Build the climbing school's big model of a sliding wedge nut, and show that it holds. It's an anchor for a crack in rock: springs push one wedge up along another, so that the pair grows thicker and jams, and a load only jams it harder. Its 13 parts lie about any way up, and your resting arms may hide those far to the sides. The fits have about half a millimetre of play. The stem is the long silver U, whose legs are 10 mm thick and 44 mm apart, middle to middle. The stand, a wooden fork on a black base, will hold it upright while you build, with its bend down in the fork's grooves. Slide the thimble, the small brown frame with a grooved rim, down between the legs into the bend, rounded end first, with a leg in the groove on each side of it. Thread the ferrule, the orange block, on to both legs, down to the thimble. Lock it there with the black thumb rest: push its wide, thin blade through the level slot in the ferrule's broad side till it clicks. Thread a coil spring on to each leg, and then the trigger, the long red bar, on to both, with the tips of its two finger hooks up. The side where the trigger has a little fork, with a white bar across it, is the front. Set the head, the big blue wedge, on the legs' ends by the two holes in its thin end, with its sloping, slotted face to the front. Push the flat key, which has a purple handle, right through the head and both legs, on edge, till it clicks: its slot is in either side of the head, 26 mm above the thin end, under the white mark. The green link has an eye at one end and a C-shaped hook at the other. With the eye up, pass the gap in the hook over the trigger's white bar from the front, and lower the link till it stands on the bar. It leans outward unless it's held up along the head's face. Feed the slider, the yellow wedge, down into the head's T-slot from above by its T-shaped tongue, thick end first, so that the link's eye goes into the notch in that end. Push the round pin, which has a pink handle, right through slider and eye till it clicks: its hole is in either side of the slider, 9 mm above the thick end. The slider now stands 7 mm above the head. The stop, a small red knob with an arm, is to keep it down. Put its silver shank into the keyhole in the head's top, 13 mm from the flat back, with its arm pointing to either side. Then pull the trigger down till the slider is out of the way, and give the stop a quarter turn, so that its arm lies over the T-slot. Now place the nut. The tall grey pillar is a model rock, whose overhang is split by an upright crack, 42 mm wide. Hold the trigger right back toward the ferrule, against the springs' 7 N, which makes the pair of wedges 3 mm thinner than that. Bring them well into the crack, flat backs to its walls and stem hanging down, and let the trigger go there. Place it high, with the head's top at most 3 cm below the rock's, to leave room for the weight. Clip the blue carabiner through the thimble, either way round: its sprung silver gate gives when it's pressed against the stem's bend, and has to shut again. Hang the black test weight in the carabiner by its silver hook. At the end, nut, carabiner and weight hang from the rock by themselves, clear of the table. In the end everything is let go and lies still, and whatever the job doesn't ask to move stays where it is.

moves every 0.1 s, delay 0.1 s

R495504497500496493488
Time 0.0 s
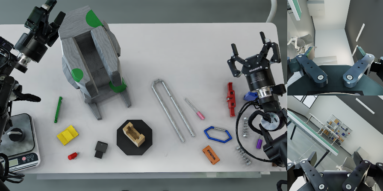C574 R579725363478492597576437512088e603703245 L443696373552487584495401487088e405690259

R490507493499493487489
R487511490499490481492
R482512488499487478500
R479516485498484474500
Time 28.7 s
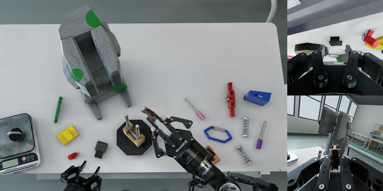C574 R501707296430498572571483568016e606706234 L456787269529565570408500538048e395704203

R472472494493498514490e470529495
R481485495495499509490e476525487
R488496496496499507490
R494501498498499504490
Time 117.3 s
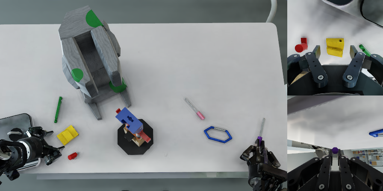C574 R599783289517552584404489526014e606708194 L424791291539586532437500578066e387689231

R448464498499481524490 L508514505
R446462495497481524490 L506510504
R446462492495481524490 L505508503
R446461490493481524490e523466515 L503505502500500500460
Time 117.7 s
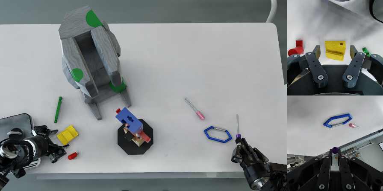C574 R576769288475554581411454502014e615696194 L426795293539586532437500578066e390693233

R447462488491482524490e520471519 L502503502500500500460
R446461487491483525490 L500501501500501500460
R446460487491484526490 L500501500500501500460
R448459488491485526490 L500501500500500500460
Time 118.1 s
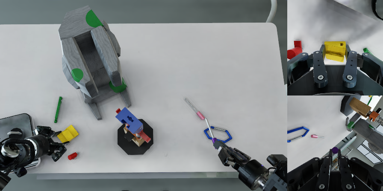C574 R553753282438546563435424492014e621688200 L427796293540586532437500578044e390694233

R449457488491485526490 L500501500500500500460
R452456486492486525490e501504518
R456457486492487524490e499508517
R462460485493488521490
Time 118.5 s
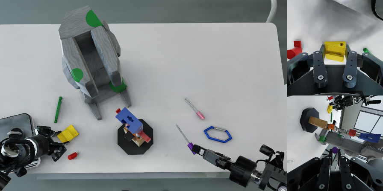C574 R533736276413525542469405494014e621689206 L427796294540586532437500578044e390694233

R466462486494489520490
R472467485495490517490
R476471487496491515490
R480480496497494510490
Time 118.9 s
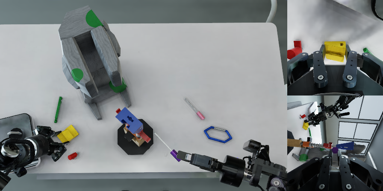C574 R521722271404505528494400498014e619694210 L427796294540586532437500578044e390694233

R482488504499497506490
R490495504
R496498501
hold
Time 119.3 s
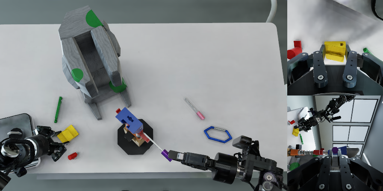C574 R517719272403500525499400499014e617698212 L427796294540586532437500578044e390694233

hold
R499501501499500499490
R499502503
R497500504
R496501505
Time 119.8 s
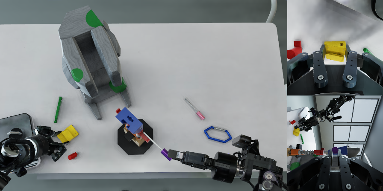C574 R516719273403501525499400499014e617698213 L427796294540586532437500578044e390694233

R495500505
R495500505
R495500505
R495501505
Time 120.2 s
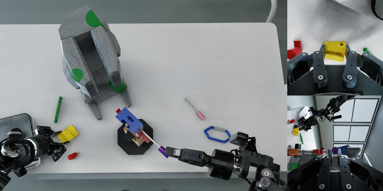C574 R514719275403501525499400499014e616700215 L427796294540586532437500578044e390694233

R497500503
hold
hold
hold
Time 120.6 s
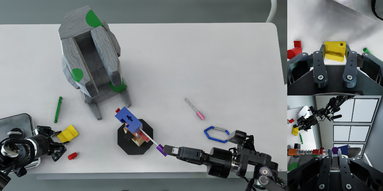C574 R514719275403501526499400500014e616701216 L427796294540586532437500578044e390694233

R497500502499501499509
R495499504498501498500
R496499503
R496500504
R495500505
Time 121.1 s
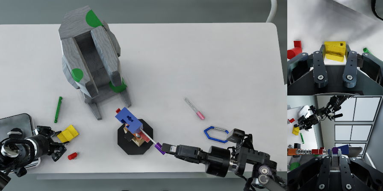C574 R512719277403503526497400501015e615701217 L427796294540586532437500578044e390694233

R495500505
R496500505
R495501505
R495501504
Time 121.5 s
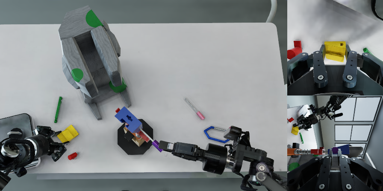C574 R510719279403503526497400501015e614703219 L427796294540586532437500578044e390694233

R495501505
R495500505
R496500505
R496501505
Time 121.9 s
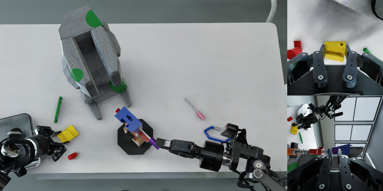C574 R508719280403503526497400501015e613704220 L427796294540586532437500578044e390694233

R495501505
R495500504
R495500505
R495501505
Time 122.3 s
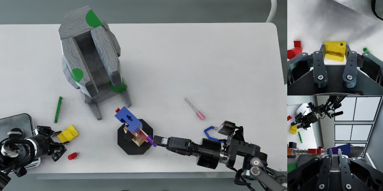C574 R506719282403503526497400501015e611705222 L427796294540586532437500578044e390694233

R496501505
R496501505
R495501505
R495501504
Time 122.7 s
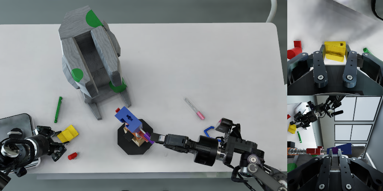C574 R505719284403503526497400501015e610707224 L427796294540586532437500578044e390694233

R495501505
R495501505
R495500505
R495501505
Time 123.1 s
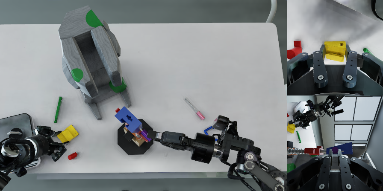C574 R503719286403503526497400501015e608708226 L427796294540586532437500578044e390694233

R495501505
R496501504
R498501502
hold
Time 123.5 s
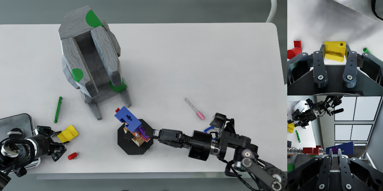C574 R501719287403503526497400501015e607709227 L427796294540586532437500578044e390694233

R500500500
hold
R501500500
R502500500
hold
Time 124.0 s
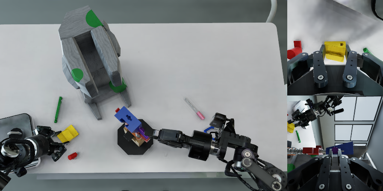C574 R501720287403503526497400501015e607709227 L427796294540586532437500578044e390694233

hold
hold
R501500500500500500514
R501500500500500500512
R500500500500500500508
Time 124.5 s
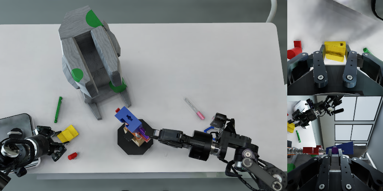C574 R502720287403503526497400501026e608708227 L427796294540586532437500578044e390694233

hold
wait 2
R513499496 L500488499
R527499493 L500475499
R525496496507498496500 L505461502506503498490
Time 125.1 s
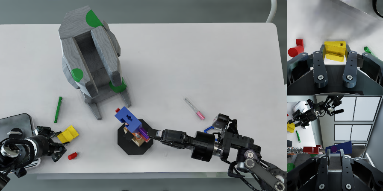C574 R507719285403502526498400501026e610706226 L428792293540586531438501578044e388690232

R517492499513495492500 L510455503511505497490
R505482503522492489500 L515448501519510497490
R497478506529491485500 L516444500526513497490
R492474507532491485533 L514443498528514499490
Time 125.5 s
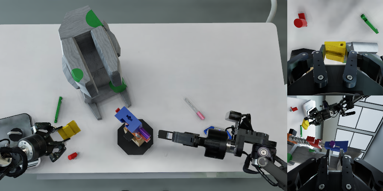C574 R510714286402512518483405472026e614700229 L434771295550573547448481583044e384679226

R492475507532491485533 L513444496528515502490
R492476507531491485522e501478527 L516442496529514503490
R491476508532491485505e500476528 L519441494529513502490
R489477507533491486500 L521442492527511500490
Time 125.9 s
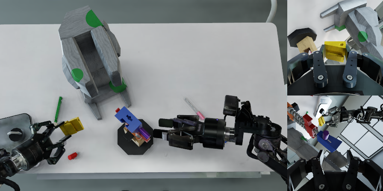C574 R507705289405527515470433432059e614693239 L441747294560550563466445576044e381668219

R487477505533491487500 L520443492525508499490
R483477502533491487500 L518447492522506499490
R481477500533491488500 L516451492519505498490
R478480497533490488500e489476526 L513457493516503498490
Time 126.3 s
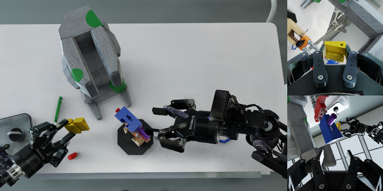C574 R501697291409538520471478407059e611686249 L449724291567526570471423556044e381660217

R476483495532489488500e487473527 L512461494514502497490
R474488492532488488500 L510467495511501498490
R472492490532487488500 L508471495510501498490
R471500487531486487500 L504484497505501499490
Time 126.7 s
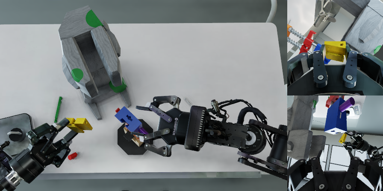C574 R491692289414544525486526404059e605677259 L453709290569510572469414542044e382656216

R471504487531486487500 L500499496
R474509487530486487500 L500502497
R476511488530486487500e475465518
R479510491528487489500e477461514
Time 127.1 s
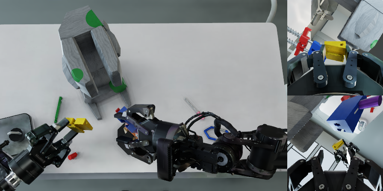C574 R481696285418549529511564424059e595669267 L453709289569510572469415542044e382656215

R482507495528488490500
R484505497524490492500 Le500504495
R484504496521491494500e476470506 Le500504494
R481507502513494497500e474474506 L499504498
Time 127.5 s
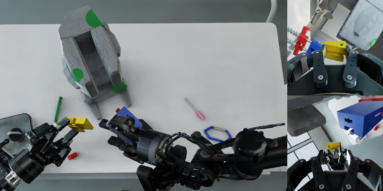C574 R474699284419547534529584453059e586659271 L454708289569509572469414541044e382656214

R477510507507497498500 L499502499
R485507506
R495503500e493496501
Re499494499
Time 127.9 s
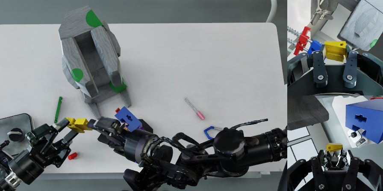C574 R468701285419547535531586459059e579654273 L453708289569509572469415542044e382656214

hold
hold
hold
hold
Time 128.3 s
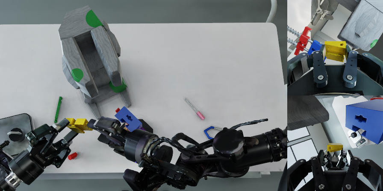C574 R468701285419547535531586459059e578653273 L453709289569510572469415542044e382656214

R495503503
R490505506
R488507507499499500500e485491501
R488508506e484487500
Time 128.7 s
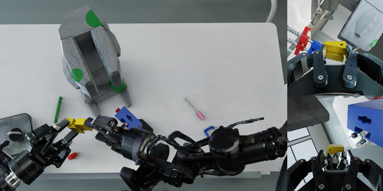C574 R465703287418547534531585458059e576653274 L453709289569510572469415542044e382656213

R488506507
R488506505
R490506504e484490499
R492505503e485486498
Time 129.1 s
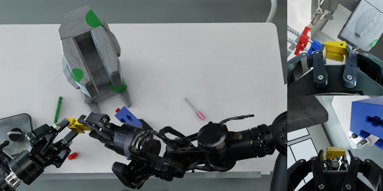C574 R461706289418547533531585458059e570650274 L453709289569510572469415542044e382656213

R495501502501500500460
R497500501501500500460
R499501501500500500460e494491497
R499501501500500500460e495491497
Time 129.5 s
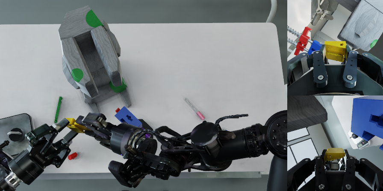C574 R460706290418547534531585458045e567648274 L453709289569510572469415542044e382656213

R500500501501500500460
R500500501501500500460
hold
hold
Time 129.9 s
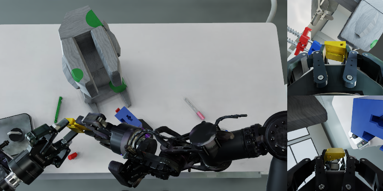C574 R460706290418546534532586459045e566646273 L453709289569510572469415542044e382656213

hold
hold
hold
hold
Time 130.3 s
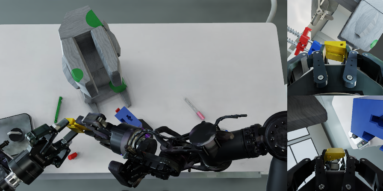C574 R460706290418546534532586459045e566646273 L453709289569510572469415542044e382656213

L501500500500500500514
L501500500500500500514
L501500500500500500512
L497501502
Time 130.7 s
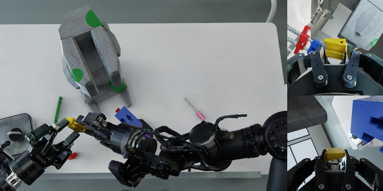C574 R460707290418547534532586459045e566646273 L454708289569509571468415542056e382656213

L497501502
L498501501
hold
hold
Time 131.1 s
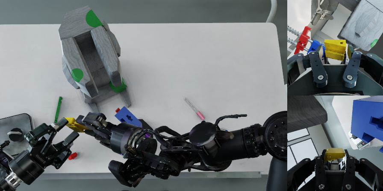C574 R460707290418546534532586459045e566646273 L453708289569510572469415542056e382656213

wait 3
L493500493
L488499487
L485505483
L488507486497499500500e503503474
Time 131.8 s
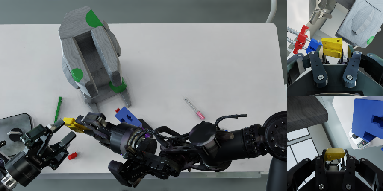C574 R460706290418546534531586459045e566646273 L451706286570508571469414540056e382655210

L488507488497498500500e504507472
L490502492
L491501493
L493501493e505509476
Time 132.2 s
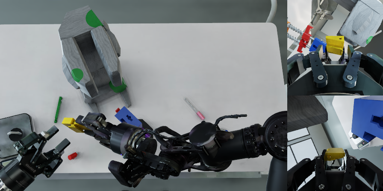C574 R460706290418546534531586459045e566646273 L447707283569509572469414541056e384656201

L494501494e506512473
L492498496
L493498496
L496500497e506510483
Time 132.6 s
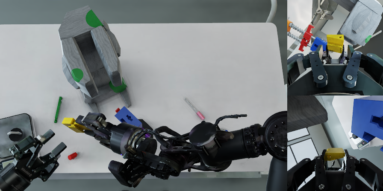C574 R460706290418546534532586459045e566646273 L445707280569509572469415541056e386659194

L498500499e505510486
L498497501
hold
hold
